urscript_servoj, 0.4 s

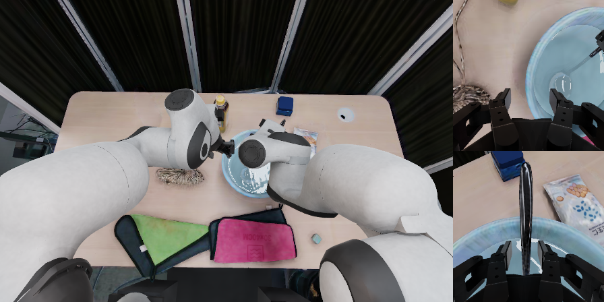R joints -1 22 10 -129 -82 157 69, 580 -159 91, 46 -27 -85, -51 -86 0, 35. L joints -4 15 -17 -128 -18 146 -50, 511 15 139, -1 -26 -97, -1 -97 26, 52. Camera 215 -20 912, 37 2 -93, 6 -100 1
servoj([-0.0095, 0.3770, 0.1817, -2.2435, -1.4261, 2.7340, 1.2105]) # right
rq_move(150) # right
servoj([-0.0723, 0.2535, -0.3050, -2.2426, -0.3121, 2.5478, -0.8801]) # left
rq_move(100) # left

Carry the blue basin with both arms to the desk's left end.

servoj([-0.0368, 0.2312, 0.2120, -2.3592, -1.2733, 2.7547, 1.0647]) # right
rq_move(149) # right
rq_move(99) # left
